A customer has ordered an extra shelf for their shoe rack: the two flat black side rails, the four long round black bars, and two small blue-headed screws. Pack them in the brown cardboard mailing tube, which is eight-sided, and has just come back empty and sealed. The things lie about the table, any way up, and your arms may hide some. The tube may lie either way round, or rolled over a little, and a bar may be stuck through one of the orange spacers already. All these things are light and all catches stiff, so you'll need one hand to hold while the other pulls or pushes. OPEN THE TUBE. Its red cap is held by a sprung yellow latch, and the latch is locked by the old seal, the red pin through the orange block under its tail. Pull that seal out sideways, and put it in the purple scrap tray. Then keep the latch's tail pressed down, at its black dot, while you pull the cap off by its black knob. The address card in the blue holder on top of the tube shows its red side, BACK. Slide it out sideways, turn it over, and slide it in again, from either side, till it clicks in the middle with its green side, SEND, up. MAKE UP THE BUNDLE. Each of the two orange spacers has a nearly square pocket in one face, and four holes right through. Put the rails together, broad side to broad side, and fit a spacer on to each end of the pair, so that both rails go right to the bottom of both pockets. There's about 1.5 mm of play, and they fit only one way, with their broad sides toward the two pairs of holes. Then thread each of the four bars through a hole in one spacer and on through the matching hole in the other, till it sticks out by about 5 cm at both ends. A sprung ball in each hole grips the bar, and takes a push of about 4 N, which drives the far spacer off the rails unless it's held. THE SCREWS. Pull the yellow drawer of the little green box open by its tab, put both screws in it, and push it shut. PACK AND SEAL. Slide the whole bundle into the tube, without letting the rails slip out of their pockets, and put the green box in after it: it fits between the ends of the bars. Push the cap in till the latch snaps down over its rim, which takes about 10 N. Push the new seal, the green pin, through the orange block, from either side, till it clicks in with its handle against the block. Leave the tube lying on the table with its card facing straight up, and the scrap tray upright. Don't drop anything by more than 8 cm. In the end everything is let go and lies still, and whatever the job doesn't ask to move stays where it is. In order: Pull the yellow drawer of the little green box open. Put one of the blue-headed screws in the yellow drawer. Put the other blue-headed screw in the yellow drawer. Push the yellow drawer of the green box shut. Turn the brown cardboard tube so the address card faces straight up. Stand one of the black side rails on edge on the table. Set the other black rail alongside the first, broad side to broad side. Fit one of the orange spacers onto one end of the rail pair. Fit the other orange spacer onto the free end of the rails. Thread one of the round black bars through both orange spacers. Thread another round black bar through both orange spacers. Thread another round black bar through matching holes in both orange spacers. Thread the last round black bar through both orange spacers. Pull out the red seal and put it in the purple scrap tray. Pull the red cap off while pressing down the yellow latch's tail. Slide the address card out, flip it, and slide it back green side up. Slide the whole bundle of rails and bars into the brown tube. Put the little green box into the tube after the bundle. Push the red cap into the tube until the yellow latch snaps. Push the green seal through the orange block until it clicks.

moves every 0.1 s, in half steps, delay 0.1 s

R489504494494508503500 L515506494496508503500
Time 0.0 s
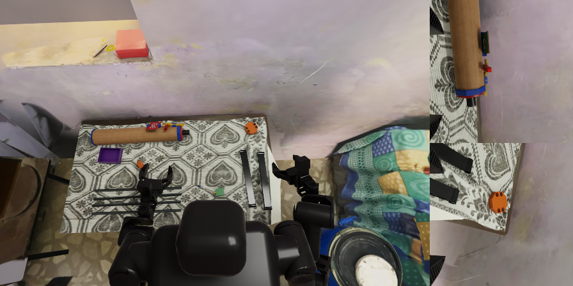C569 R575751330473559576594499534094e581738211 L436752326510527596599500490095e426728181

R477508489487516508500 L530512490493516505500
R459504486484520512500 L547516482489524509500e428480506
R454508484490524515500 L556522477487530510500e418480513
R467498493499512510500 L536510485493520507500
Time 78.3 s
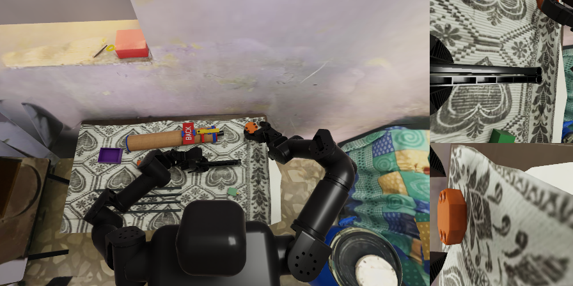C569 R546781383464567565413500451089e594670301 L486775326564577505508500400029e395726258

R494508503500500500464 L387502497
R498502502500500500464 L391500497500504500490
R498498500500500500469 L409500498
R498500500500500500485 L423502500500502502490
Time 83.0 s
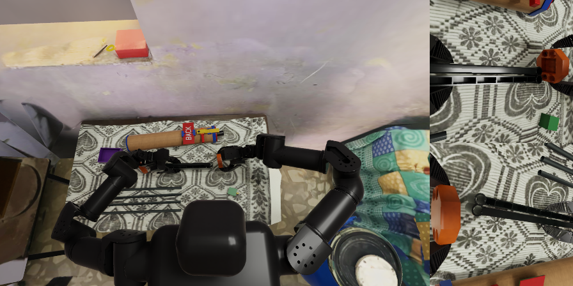C569 R502774329437578500488490599069e604680293 L454776324564577501502500400029e379713246

R483518476483516510490
R486512484487512508490
R489510490491508505490
R494504497496504501490
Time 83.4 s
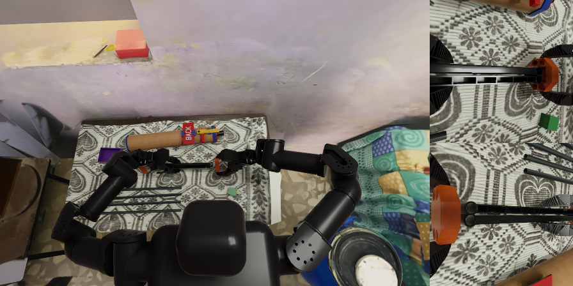C569 R500776325434575499497499600069e605684292 L454776324564577501502500400029e379713246

hold
Re503508496
Re503508496
hold
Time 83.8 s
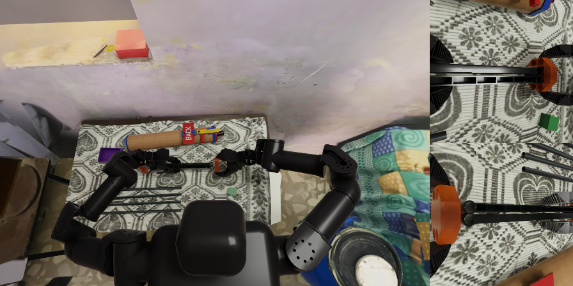C569 R499777326433574499498500600069e605685292 L454776324564577501502500400029e379713246

hold
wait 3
R496498499
R492496501
R494496501
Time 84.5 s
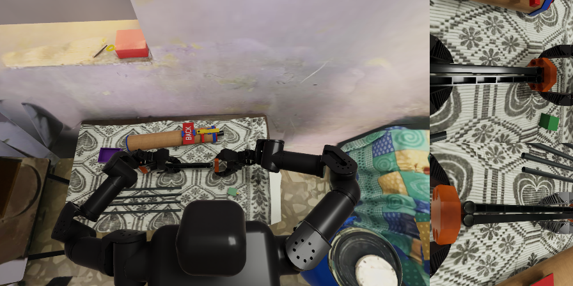C569 R499777325433575498498500600069e605686292 L454776324564577501502500400029e379713246

R494498499
hold
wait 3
R496498501
R494498501
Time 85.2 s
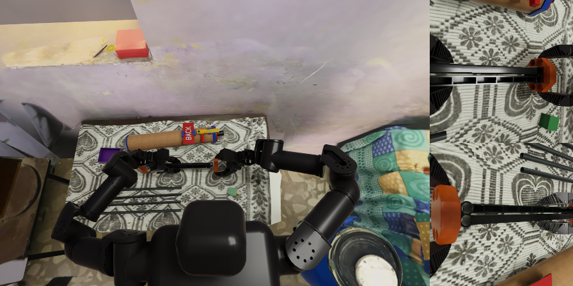C569 R498776325433574498498500600069e604686292 L454776324564577501502500400029e379713246

R492500501
R492498501
R494498501
R494498501
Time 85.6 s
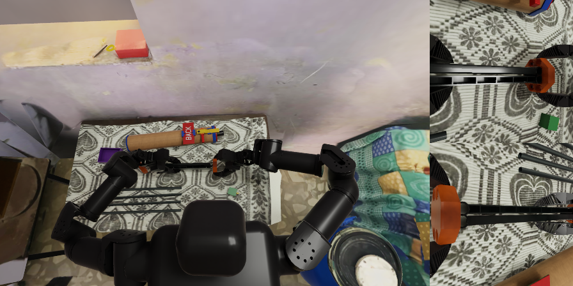C569 R497776325433575498498500600069e603686293 L454776324564577501502500400029e379713246

R494500501
hold
hold
hold
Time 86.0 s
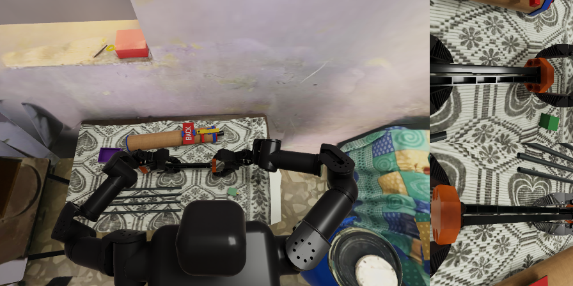C569 R496776325433574498498500600069e603686293 L454776324564577501502500400029e379713246

hold
R496500501
R490500501
R492500501
R492500501
R490500501
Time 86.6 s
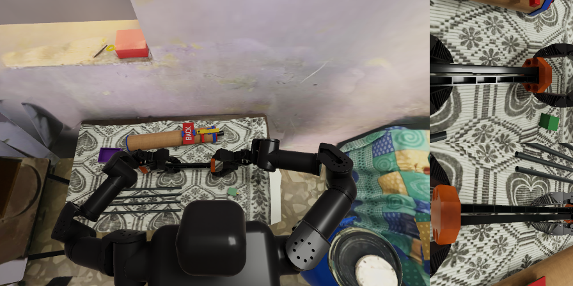C569 R495776325433574498498500600069e602686294 L454776324564577501502500400029e379713246

R492500499
R494498499
R496498499
R496498499
R496498499
R496498497
R496498497
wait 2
R500498498502500500517
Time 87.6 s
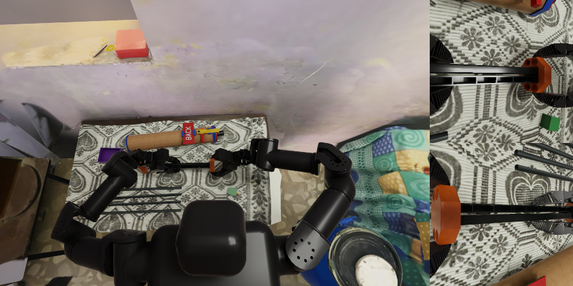C569 R494777325434575499498500600069e601686295 L454776324564577502502500400029e379713246

R504498499502500500517
R506498499500498500514
R508500501500500498507
R520484503
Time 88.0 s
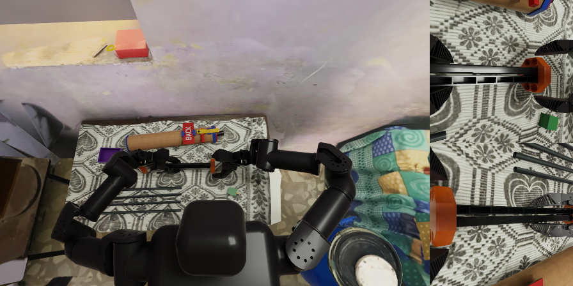C569 R494776325433574498497500600084e602686294 L454776324564577501502500400029e379713246

R532466502
R514446504
R488432502
R447448503502500498500
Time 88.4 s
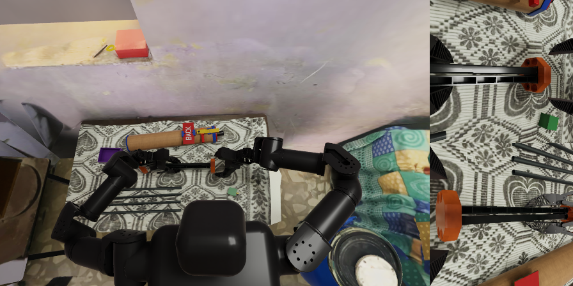C569 R495766325434575498498500600085e602682294 L454776324564577501502500400029e379713246

R423476504
R418496497501498496468e438526540
R427506502501500496468e439532534
R442520498498500498473
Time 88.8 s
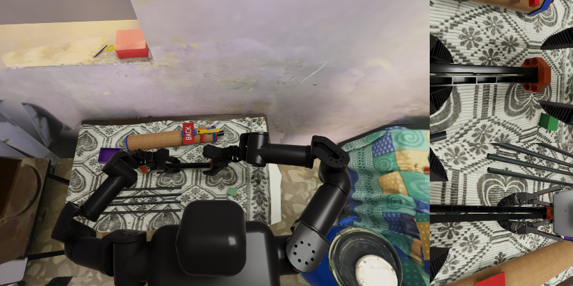C569 R481764325435576499498499600073e595682300 L454776324564577502502500400029e379713246

R462530501498500498488
R483532504
R490526501
R498516502
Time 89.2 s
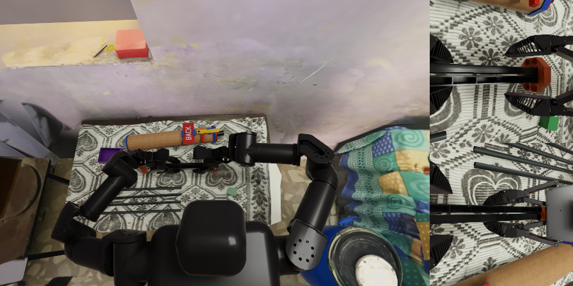C569 R473768325436577499498500600053e587687303 L454776324564577502502500400029e379713246

R502510500
R506506501
R504506499
R504504499
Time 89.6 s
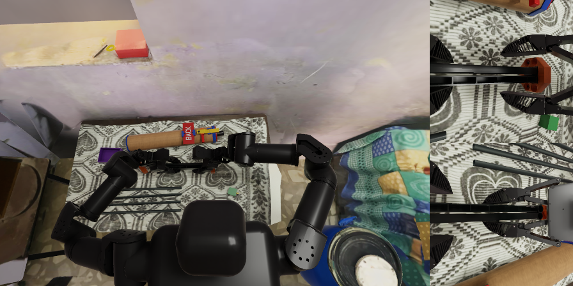C569 R473769325436577499498500600053e585688304 L454776324564577502502500400029e379713246

R504504499
R504504501
R504504501
R504504499
R504504499
R504504499
R504504501
R504504501
R504504499
R504504499
R504504501
R504504501
R504504499
R504504501
R504504501
R504502501
R504502501
R504504501
R504504501
R504502501
R492520499
R482536498
R482538496
R488530498
R496518501500500498460
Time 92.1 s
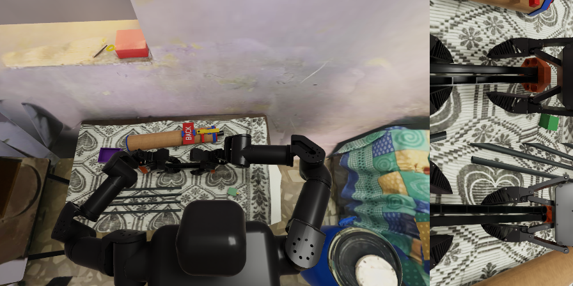C569 R469775325436577499498500600053e582691304 L454776324564577502502500400029e379713246

R500508500500500498460
R504504501500500498466
R504504501500500498482
R504504501500500498482
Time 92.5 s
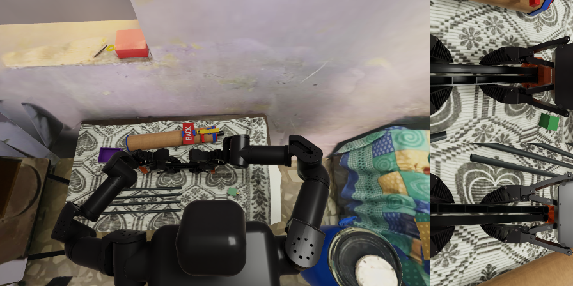C569 R468775324436577499498500600030e581691305 L454776324564577501502500400029e379713246

R504504501500500498482
R504504501
R504504501
R504502501
R504502501
R504502501
R504502501
R504502501
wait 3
L500500500500500500522
L500500500500500500522
L500500500500500500519
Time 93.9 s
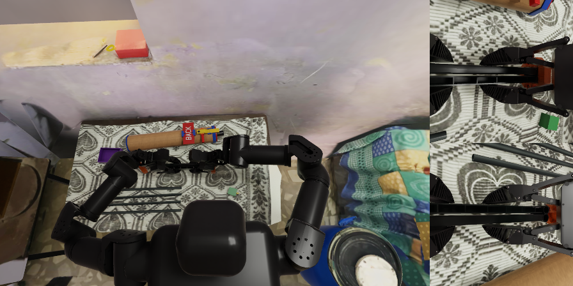C569 R470777324438578498498500600030e581691305 L454776324564577501502500400043e379713246

R494492503 L500500500500500500508
R494494503
R496494501
R496496501
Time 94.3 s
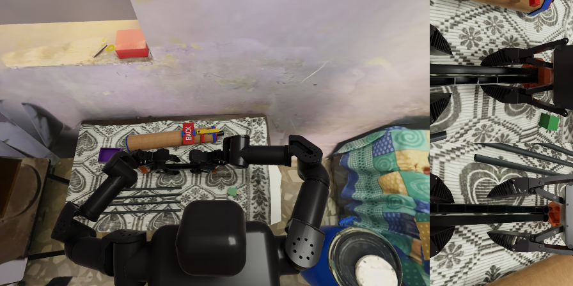C569 R470777324437578499498500600030e581691305 L454776324564577501502500400050e378711246

R496496501
R496496501 L484480500
R496494501 L468462500
R496494501 L444438498500494500500
R496496501 L432426495498488502500
R496498499 L420444497499478506538
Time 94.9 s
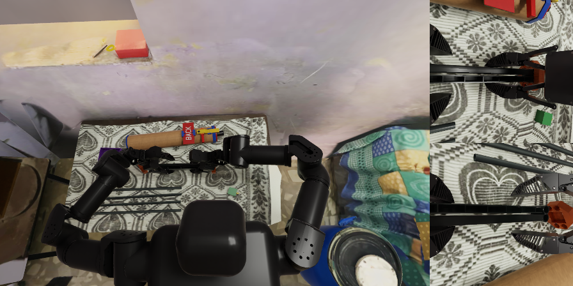C569 R469776324437578499498500600030e581691305 L444764324564577504506499400050e373702242

R496498499 L418466495499470506538
R496496499 L411490488497466506530
R496496499 L409500488497466508513
R496496501 L407510483495466507500
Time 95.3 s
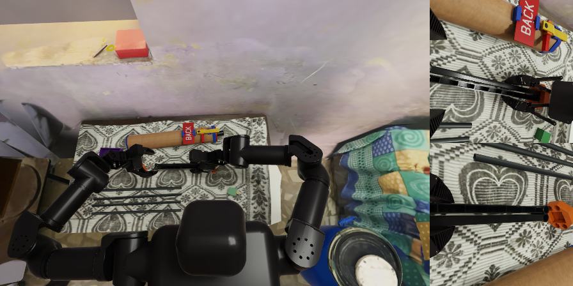C569 R469776324437578499498500600030e581691305 L429758324560578517527500404087e367683237

R498498500 L405514485495464509500
R498498500 L412534482493468507500e509424505
R496498499 L427544486495474505500e506470503
R496498499 L445556487496480503500
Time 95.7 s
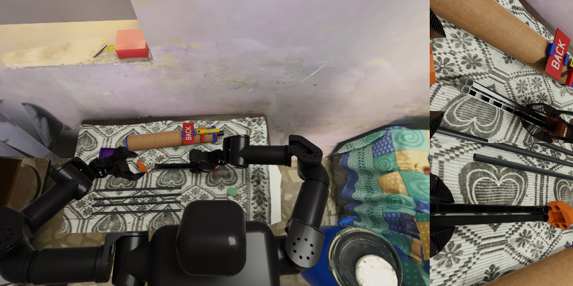C569 R469776325437578499498500600030e581691305 L412761323551581529549501413089e367661237

R496496499 L463558489496486501500
R498496500 L477546493498490502500
L485534494498492502500
R496498499 L492518497
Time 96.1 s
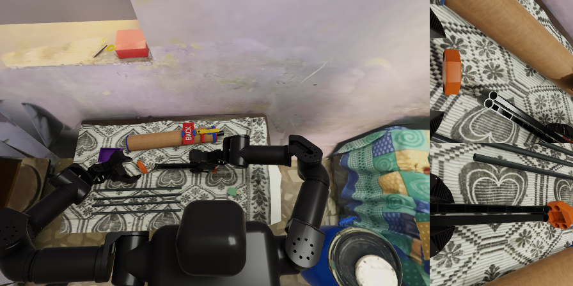C569 R469776325437578499498500600030e581691305 L405771322547582533557500418089e366664237

R496498499 L497510496
R496498499 L498504498
R498496500 L498504498
R498496500 L498504498
L498504498
L498504498
L500504498
hold
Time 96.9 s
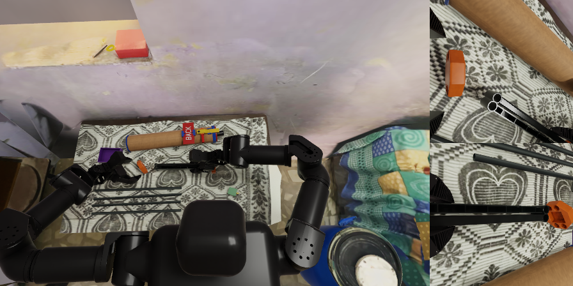C569 R469776324437578499498500600030e581691305 L404772322546582533558500419089e366665237

hold
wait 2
L505512505
L511522510
L517528512
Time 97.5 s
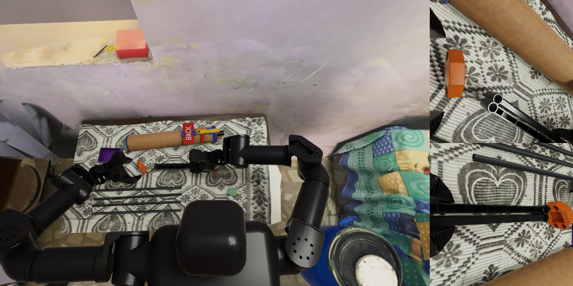C569 R469776324437578499498500600030e581691305 L405775322546582533558500419089e366669236

L516526514
L513520512
L509514509
L503506504500500500464
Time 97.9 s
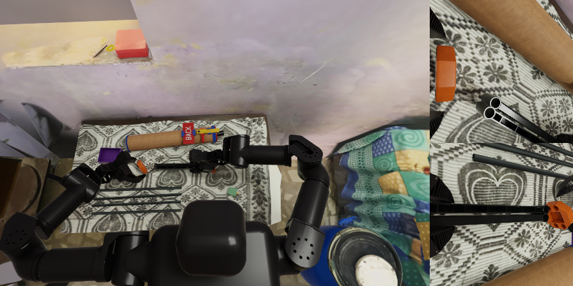C569 R469776324437578499498500600030e581691305 L408779324546582533558500419089e366678235

L502500502500500498464
L499496504502500500468
L498498502500500500483
L500498500500500500485
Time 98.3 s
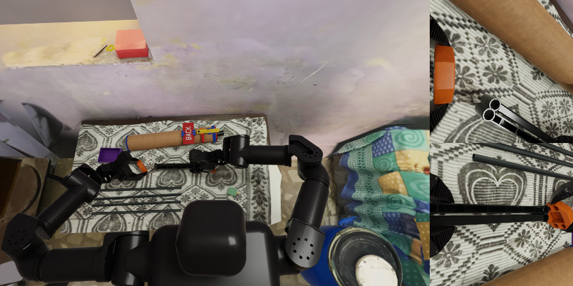C569 R469776324437578499498500600030e581691305 L408780325546582533558500419068e366679235

L500498500500500500485
L500498500500500500485
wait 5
L502490500500502500490
L502480500500504500490
L506484501502512500490
L512492500502520500490
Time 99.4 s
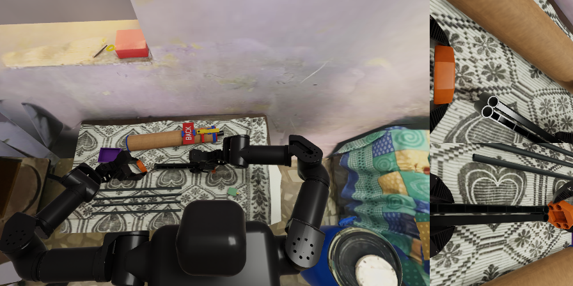C569 R469776324437578499498500600030e581691305 L409777324548582531554500416068e366679235

L518498502500528498490
L520498505500532498490
L519498509502532498490
L521496507504532499490
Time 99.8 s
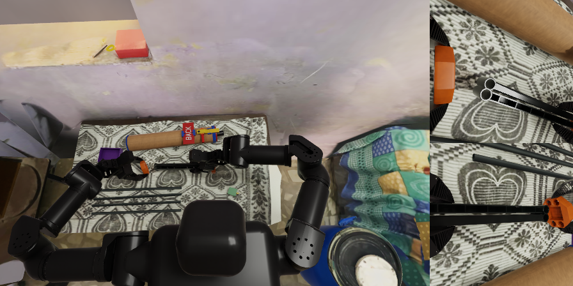C569 R469776324437578499498500600030e581691305 L413777323554582518533499406068e368689235

L521496507502532498490
L520500503502532500490
L517500506502526500490
L514500504500522498490
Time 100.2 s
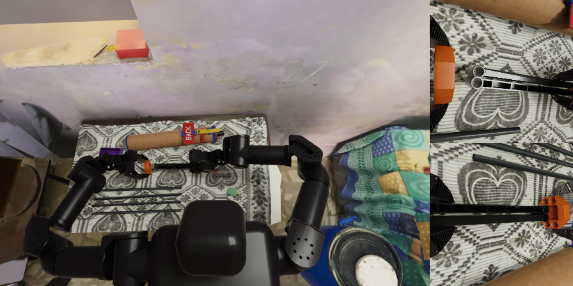C569 R469776324437578499498500600030e581691305 L417777323557582507512500401068e370698237

L509498505502514498490
L505500505502510500490
hold
hold
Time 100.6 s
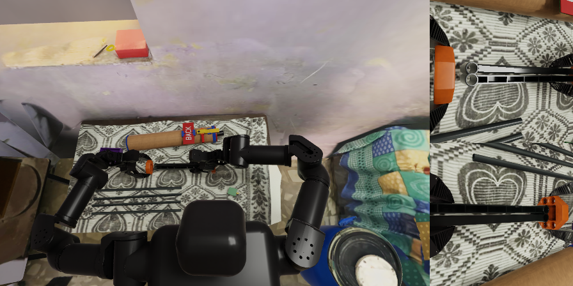C569 R469776324437578499498500600030e581691305 L418777323557582502502501400068e372702240

hold
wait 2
L506502501
L512504500
L516504500
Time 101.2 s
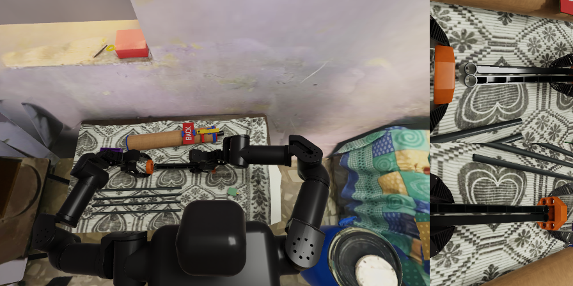C569 R469776324437578499498500600030e581691305 L419777323557582501502500400068e372702240

L514504502
L508502503
hold
hold
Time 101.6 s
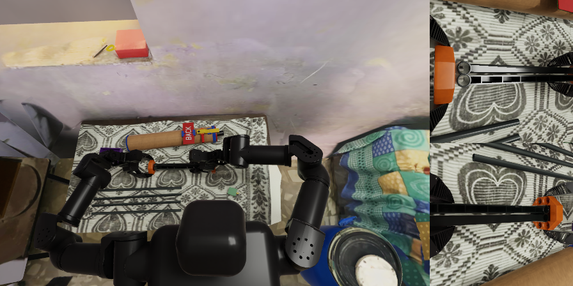C569 R469776324437578499498500600030e581691305 L421778323557582501501500400068e373703241

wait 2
L504500501
L508500499
L510500499
L510500499
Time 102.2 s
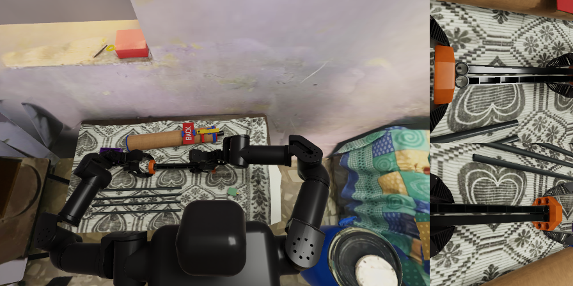C569 R469776324437578499498500600030e581691305 L422778323557582501502500400068e373703241

L508500501
L504500501
hold
hold
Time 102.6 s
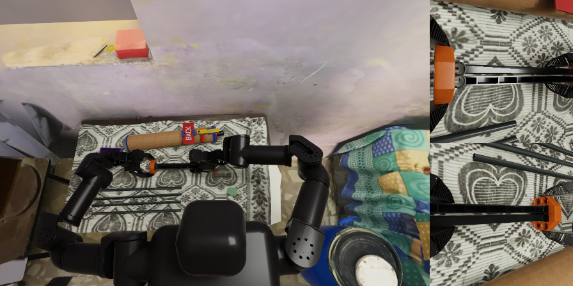C569 R469776325437578499498500600030e581691305 L423778324557582501502501400068e373704241

hold
L502498498
L502496500
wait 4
L504500499
L510502499
L508502499
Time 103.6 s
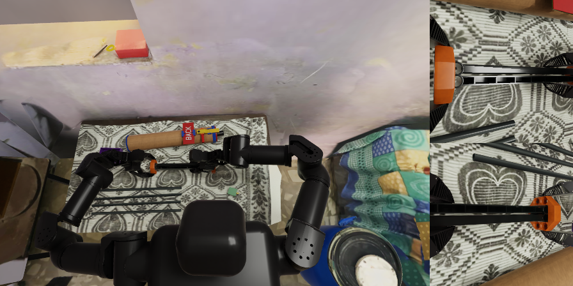C569 R469776325437578499498500600030e581691305 L424777324557582501502500400068e373704241

L510502499
L510502501
L510502501
L504502501
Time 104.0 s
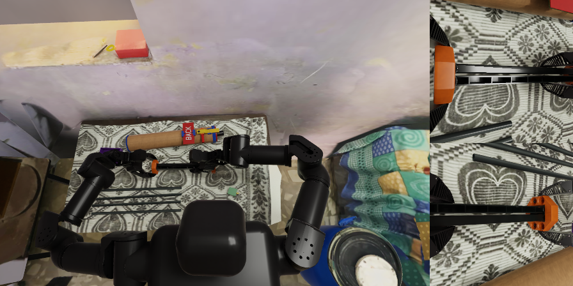C569 R469776325437578499498500600030e581691305 L425778324557582501502500400068e373704241

hold
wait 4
R498506500 L502506500
R500510500 L500510500
R498508500 L498510498
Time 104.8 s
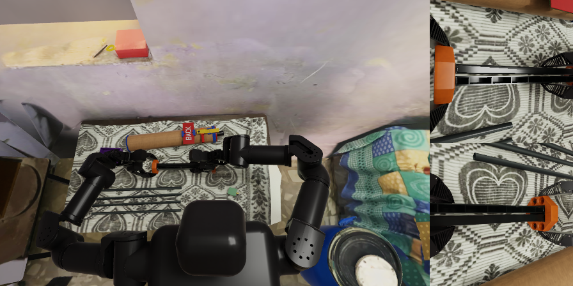C569 R469777325437578499498500600030e581692305 L425779324557582502502501400068e373705241

R498510500 L498506498
R500512500
R500510498
R500508498500500500520
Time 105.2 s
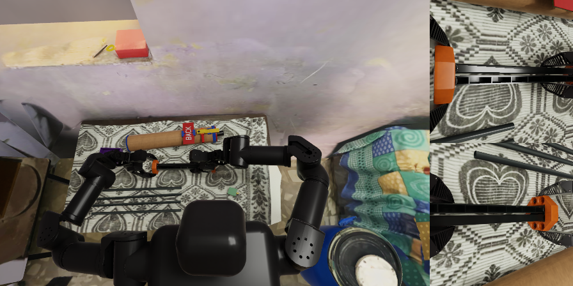C569 R469778325437577499498500600030e581692304 L425779324557582502502501400068e373705241

R502506498500500500520
R503506496498500498517
R504506499498500498507
R504506499
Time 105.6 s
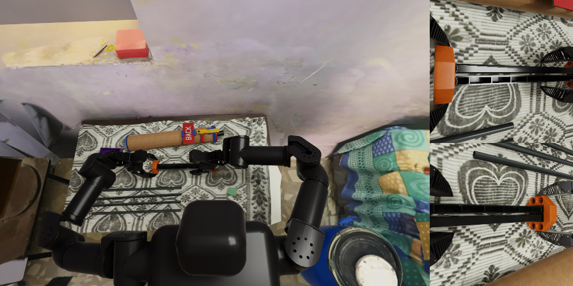C569 R469778325436577499497499600047e581692304 L426779324557582501502501400068e374705241

R506506501
R504506501
R504506501
R506506501
R504506499
R504506499
R504506499
R504506499
R504506499
R504504501
R504504501
R504504501
R504504499
R504504499
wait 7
R500476500
R500452500
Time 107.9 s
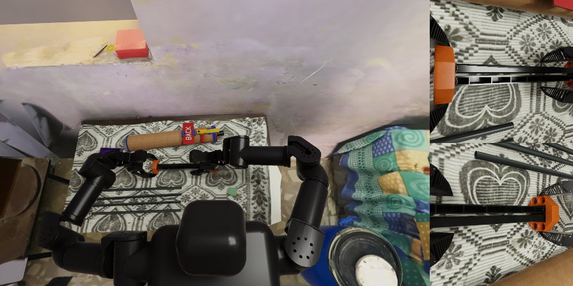C569 R470778324437578498497501600048e581691305 L425779324557582501502501400068e374705241

R490430497
R485424488
R468460451
R456494425502498498500e473532502
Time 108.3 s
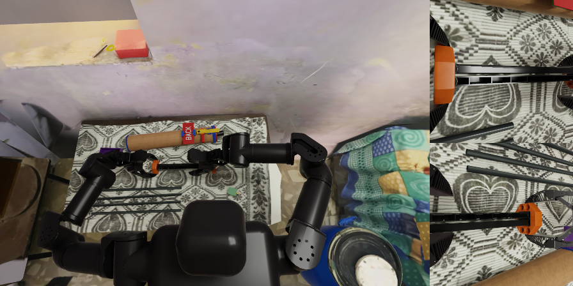C569 R467767321437578500499499600048e581689305 L425779324557582501502501400068e373705241

R452512405498496498473e464546501 L500498500500500502490
R452504411498496500473 L500498500499498504490
R466514437500498500479
R474524456500498502492
